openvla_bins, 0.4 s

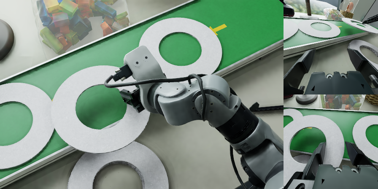R -18 -14 681, -45 -18 87, 80 -51 31, 49. L -239 193 608, 7 -68 73, 98 -8 -17, 83. Camera 673, 0 -51 -86

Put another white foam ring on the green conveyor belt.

121 97 155 128 141 147 129 128 128 128 128 128 128 255
